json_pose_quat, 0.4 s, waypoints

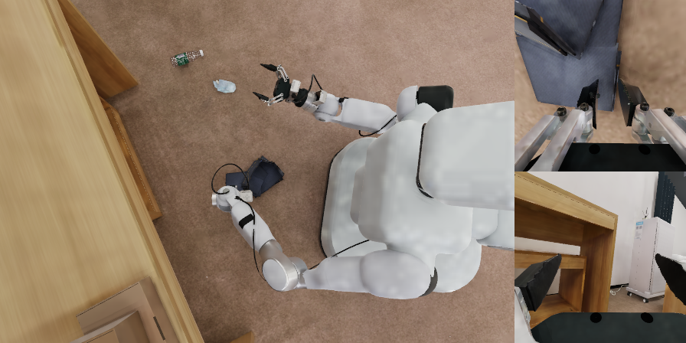R 457 -315 503, 91 -4 42, -9 -99 10, 98. L 489 45 28, 3 -13 -99, -22 97 -14, 24. Camera 363 163 1441, 3 -17 -98, -98 -19 0
{"right": {"position": [0.457, -0.315, 0.503], "rotation": [0.063, 0.538, 0.018, 0.840], "gripper": 0.098}, "left": {"position": [0.489, 0.045, 0.028], "rotation": [0.007, -0.110, 0.992, -0.067], "gripper": 0.024}}

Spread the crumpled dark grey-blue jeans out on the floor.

{"left": {"position": [0.491, 0.046, 0.026], "rotation": [0.007, -0.109, 0.992, -0.066], "gripper": 0.000}}
